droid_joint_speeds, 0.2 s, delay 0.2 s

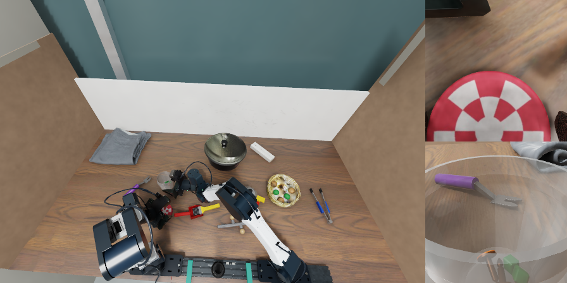R joints 49 150 91 44 -32 -7, 355 284 42, 15 96 -22, 99 -15 0, 89. L joints 33 81 20 -17 36 69, 216 277 17, 47 -39 -79, -63 -78 1, 90. Camera -84 45 882, 67 1 -74, 5 -100 2

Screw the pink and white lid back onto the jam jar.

[0.00, 0.00, 0.00, 0.00, 0.00, 0.00, 0.05, 0.00, 0.00, 0.00, 0.00, 0.00, 0.00, 0.04]
